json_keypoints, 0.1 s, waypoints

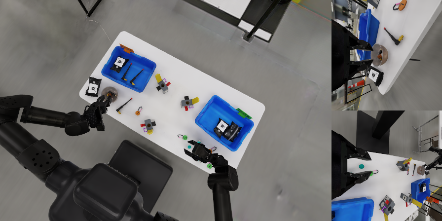R 329 -213 97, -2 60 -80, 100 5 1, 43. L 325 392 92, 57 34 -75, -52 86 -1, 33. Camera 292 -82 1152, 15 9 -98, 52 -85 0
{"right": {"points": [331.0, -285.0, 192.5, 297.3, -214.1, 96.5, 359.8, -211.2, 97.1]}, "left": {"points": [256.4, 351.7, 181.7, 311.3, 415.3, 91.9, 338.9, 369.5, 92.3]}}

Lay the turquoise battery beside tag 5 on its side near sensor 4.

{"right": {"points": [335.5, -304.6, 183.7, 300.2, -235.7, 86.6, 364.1, -232.0, 87.1]}, "left": {"points": [258.2, 351.4, 183.2, 311.5, 416.0, 93.0, 339.8, 369.6, 92.9]}}
